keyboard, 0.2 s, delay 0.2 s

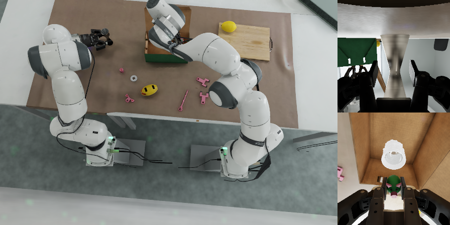R 76 1047 709, 40 92 6, -16 0 99, 26. L -359 1133 782, 91 25 32, -33 0 94, 53. Camera 1182, 1 97 26, 100 -1 0

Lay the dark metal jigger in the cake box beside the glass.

R> d1 r1 s1 x26
